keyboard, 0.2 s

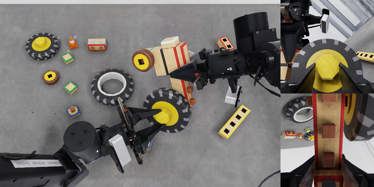R 89 473 344, -83 52 20, -45 -41 -79, 31. L 49 523 246, 91 -6 41, 31 76 -57, 34. Camera 716, 1 86 51, 100 -1 0

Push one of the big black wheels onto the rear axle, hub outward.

R> a3 r2 s6 k2 j1 x31 L> d2 f9 w9 k2 q2 x34
